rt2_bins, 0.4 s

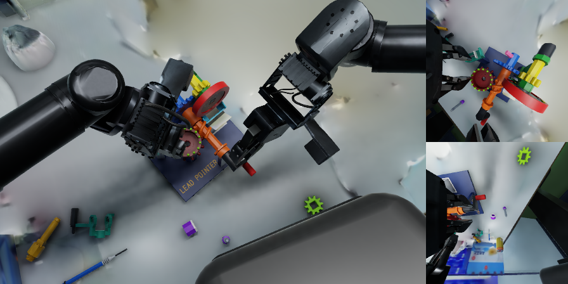R 290 -71 190, -25 61 -75, -13 74 65, 32. L 358 73 192, -1 0 -100, -67 -74 1, 40. Camera 164 42 907, 23 -9 -97, -36 -93 0

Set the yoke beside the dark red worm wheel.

0 117 132 141 125 148 109 179 125 165 131 127 127 140 161
